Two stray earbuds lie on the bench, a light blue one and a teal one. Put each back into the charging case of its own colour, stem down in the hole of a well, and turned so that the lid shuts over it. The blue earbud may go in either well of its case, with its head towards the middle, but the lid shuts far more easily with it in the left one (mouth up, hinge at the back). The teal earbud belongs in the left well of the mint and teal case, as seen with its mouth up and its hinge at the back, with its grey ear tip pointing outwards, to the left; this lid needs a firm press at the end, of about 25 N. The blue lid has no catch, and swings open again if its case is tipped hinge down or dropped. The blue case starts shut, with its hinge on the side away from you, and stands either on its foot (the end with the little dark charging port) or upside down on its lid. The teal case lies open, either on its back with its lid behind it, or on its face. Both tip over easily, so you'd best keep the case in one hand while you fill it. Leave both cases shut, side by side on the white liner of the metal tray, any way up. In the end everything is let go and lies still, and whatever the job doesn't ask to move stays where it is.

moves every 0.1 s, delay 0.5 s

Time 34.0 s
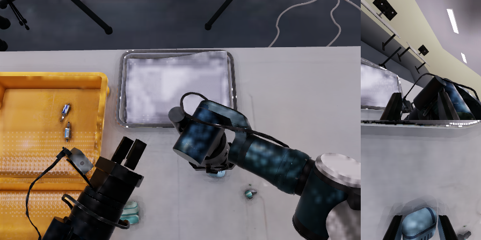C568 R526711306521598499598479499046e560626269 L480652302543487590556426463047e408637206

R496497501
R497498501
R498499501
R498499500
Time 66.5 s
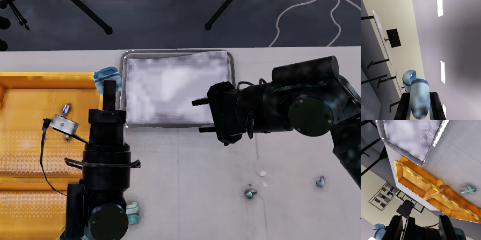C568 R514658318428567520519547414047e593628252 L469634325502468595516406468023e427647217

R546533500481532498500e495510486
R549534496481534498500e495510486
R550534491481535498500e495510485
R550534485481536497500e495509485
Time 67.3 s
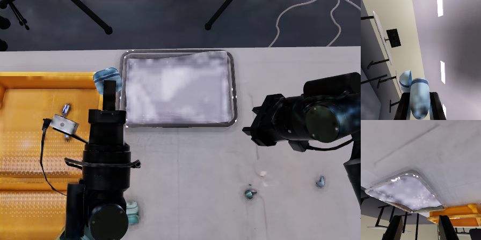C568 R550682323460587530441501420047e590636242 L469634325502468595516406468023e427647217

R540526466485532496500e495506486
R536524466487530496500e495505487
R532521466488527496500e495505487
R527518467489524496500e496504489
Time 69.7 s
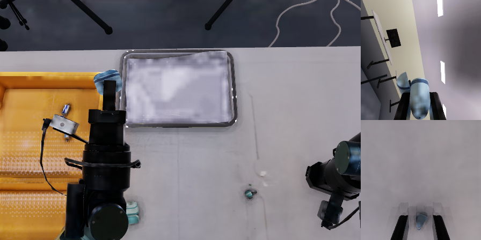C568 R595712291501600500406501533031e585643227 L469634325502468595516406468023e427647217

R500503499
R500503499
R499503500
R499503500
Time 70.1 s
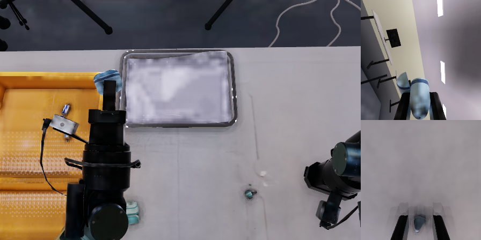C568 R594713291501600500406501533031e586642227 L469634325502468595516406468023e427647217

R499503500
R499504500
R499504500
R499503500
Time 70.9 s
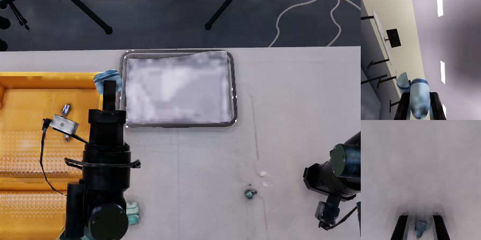C568 R595715291501600500406501533031e585642227 L469634325502468595516406468023e427647217

hold
R499500500500499500494
R500500500500499500494
R500500500500500500488
R500500500500500500488
R500500500500500500488
R500500500500500500491
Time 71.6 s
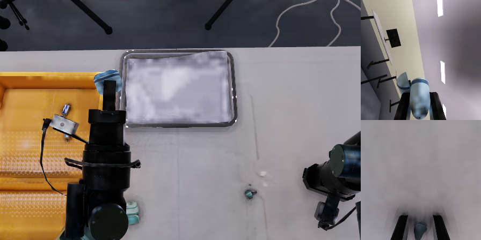C568 R594715291501600500405501532029e585642228 L469634325502468595516406468023e427647217

R500500500500500500491
R500500500500500500494
R500500500500500500494
R500494500500500500504
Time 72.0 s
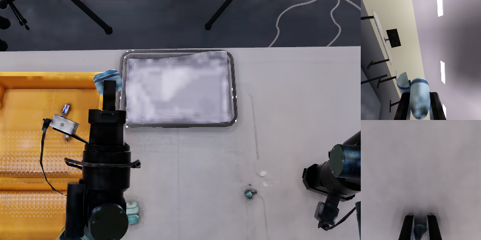C568 R594715291501600500405501532016e585642228 L469634325502468595516406468023e427647217

R500488500
R501485500
R502491499
R502497499
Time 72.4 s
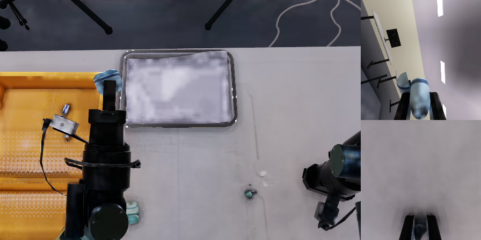C568 R594715291501600500405501532016e585642227 L469634325502468595516406468023e427647217

hold
hold
hold
hold
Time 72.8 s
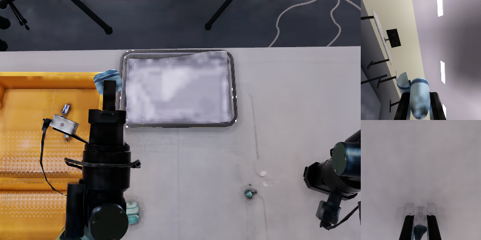C568 R594711291501600500405501532016e586642227 L469634325502468595516406468023e427647217

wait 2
R500501500
R500503500
R500504500
R500504501
R499504501
R499504501
R498504500
R498504500
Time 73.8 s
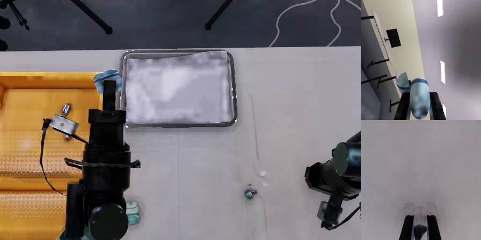C568 R595711291501600500405501532016e586642227 L469634325502468595516406468023e427647217

R498504500
R498504500
R498504501e504498501
R498503501e504498501
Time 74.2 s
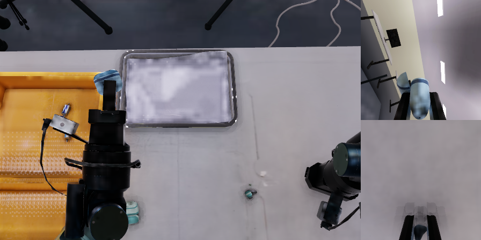C568 R595712291501600500405501533016e586642227 L469634325502468595516406468023e427647217

R500503500
R500504500
R499504500
R499503500
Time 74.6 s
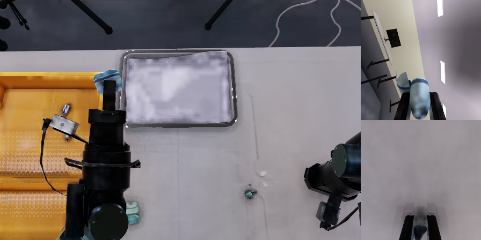C568 R594714291501600500405501532016e586642227 L469634325502468595516406468023e427647217

R499502500
hold
hold
hold
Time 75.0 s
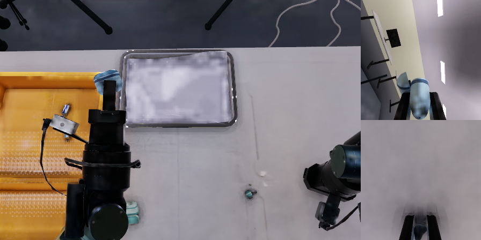C568 R595715291501600500405501533016e587642227 L469634325502468595516406468023e427647217

R499501500500500500514
R499500500500500500509
R499500500500500500505
hold
hold
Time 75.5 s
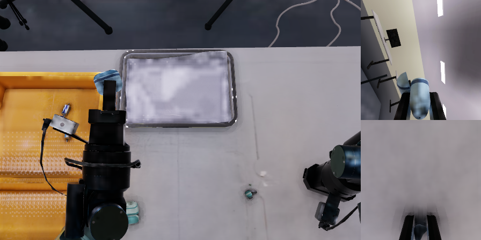C568 R595715291501600500405501532016e587642227 L469634325502468595516406468023e427647217

hold
R500500501
R501500502
R501500502
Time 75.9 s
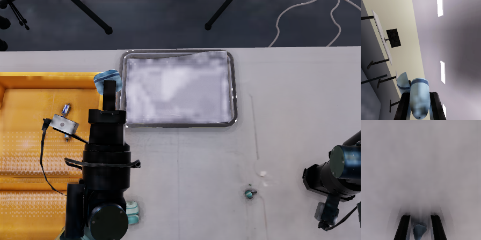C568 R594715291501600500405501532025e587642227 L469634325502468595516406468023e427647217

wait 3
R501500500500500500494
R501500500500500500494
R500500500500500500488
R500499500500500500489
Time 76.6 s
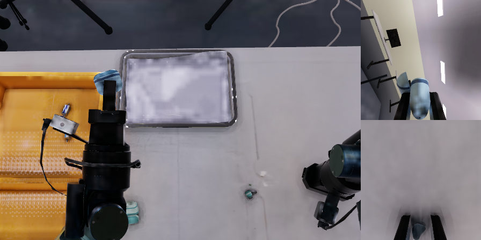C568 R594715291501600500405501532025e586642228 L469634325502468595516406468023e427647217

R500499500500500500491
R500500500500500500491
R500500500500500500494
R500500500500500500504
R500494500
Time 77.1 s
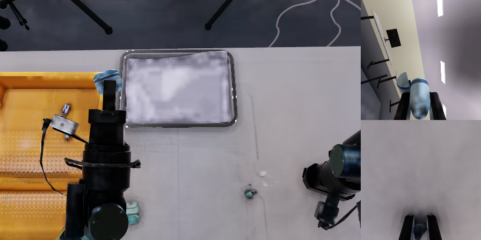C568 R595715291501600500405501532016e587642228 L469634325502468595516406468023e427647217

R500488500
R501485500
R501491500
R501498500
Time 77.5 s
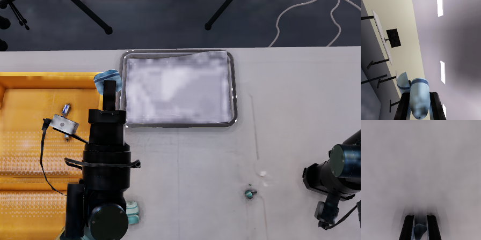C568 R595715291501600500405501532016e587642228 L469634325502468595516406468023e427647217

hold
hold
hold
R498499503501499501500e500500501
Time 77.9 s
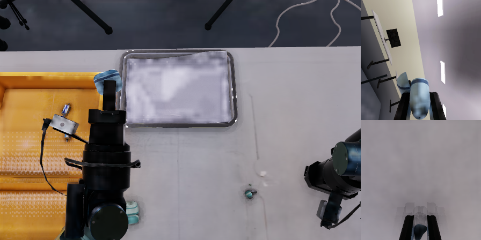C568 R594711291501600500405501532016e587641227 L469634325502468595516406468023e427647217

R490495513502494501500e499499507
R479488529505487502500e498498515
R465480543508479502500e497497523
R455473552511474502500e495495529
R444464559513468502500e494492534
R436456561515464501500e492489539
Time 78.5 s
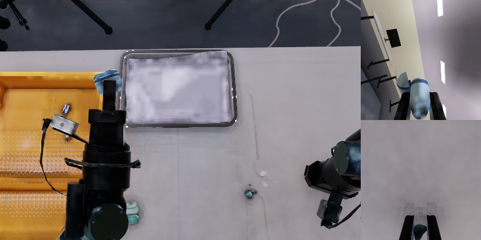C568 R593710293500600501404500529016e587641230 L469634325502468595516406468023e427647217

R428448561517460499500e490485543
R422441556519457497500e489480545
R418434549520454495500e488475546
R417431538521452492500e486471546
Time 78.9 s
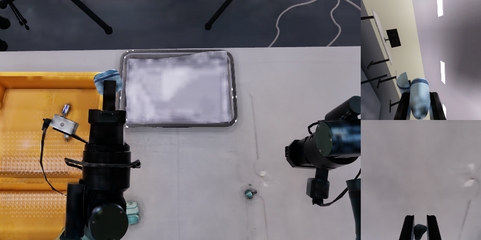C568 R571697316492598516401495485016e584638242 L469634325502468595516406468023e427647217

R417429528522452489500e484466544
R420430518522452487500e483462542
R425432508523453484500e483458538
R432437500523454482500e483455534
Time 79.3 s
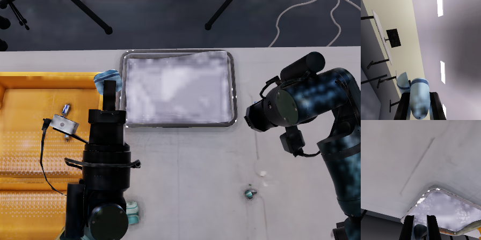C568 R543676334481593531425507434016e580631257 L469634325502468595516406468023e427647217

R438443493523456480500e483452529
R448449489522459479500e483451524
R456455485521461477500e484451519
R465462485520466477500e485452514
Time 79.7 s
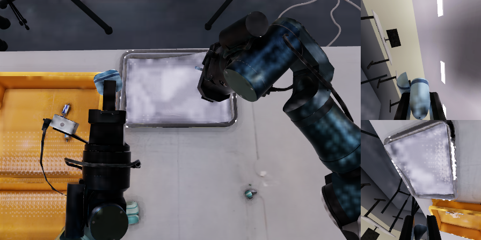C568 R506645341470585544498546411016e572614275 L469634325502468595516406468023e427647217

R473468486519469478500e487455509
R480473487517473479500e489458505
R486477489515477480500e490461503
R490481491513480481500e491465500
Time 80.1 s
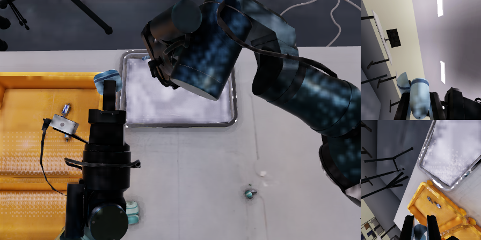C568 R485625336466579551560560446016e566595284 L469634325502468595516406468023e427647217

R494485494511484484500e493471499
R497488496509488487500e495477498
R499491497507492491500e497483498
R499495498504495495500e498490499
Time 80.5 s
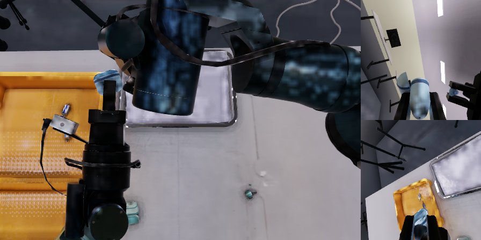C568 R478614330469576557589545488016e561578287 L469634325502468595516406468023e427647217

R499499499501498498500e499496499
hold
hold
hold
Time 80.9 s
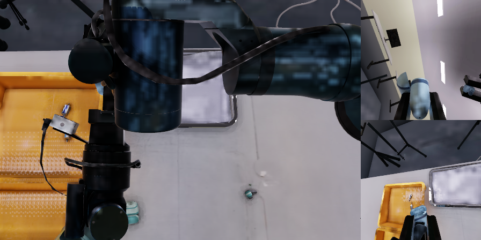C568 R477610329472574561595531507016e559570287 L469634325502468595516406468023e427647217

hold
L499498501501498503490e501500501
L498493501505494513490e503501503
L498488501511490525490e505501505
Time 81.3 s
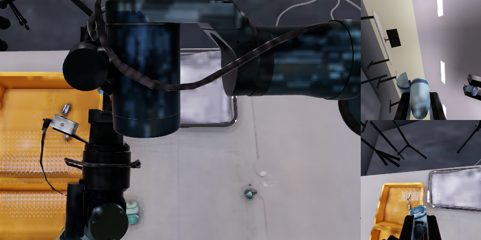C568 R477609329472574561595529508016e559568286 L469634325502468595516406468023e427647217

L500484501514486533490e507502507
L503483499516482538490e509502509
L507482497518481539490e509502509
L511485495518482537490e509501509
L513488495516483533490e508501508
L512492495512487526490e506501506
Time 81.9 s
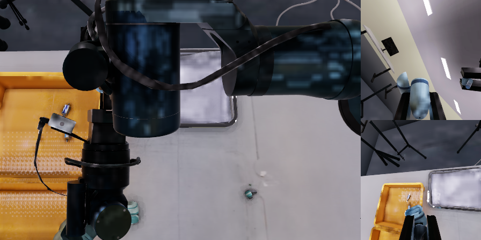C568 R477610329472574561595529508016e558568286 L469630325502457590551423462023e428647219

L508495497508492515490e503500504
L503498499503497505490e502500502
hold
hold
